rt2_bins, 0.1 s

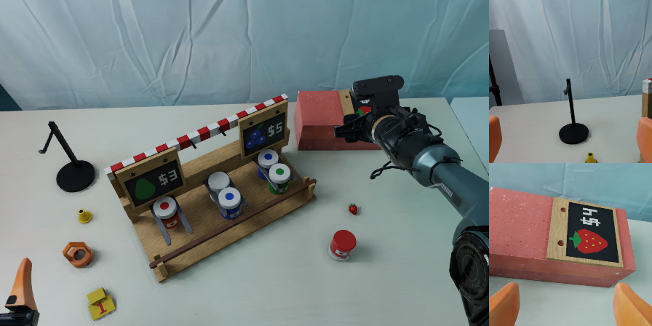R 494 -328 193, 77 -13 -62, -2 -98 17, 71. L 186 308 249, 100 5 2, 5 -99 -13, 100. Camera -13 -46 746, 59 -3 -80, -5 -100 0

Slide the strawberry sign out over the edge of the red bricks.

0 138 127 124 127 128 127 77 128 128 128 128 128 128 0
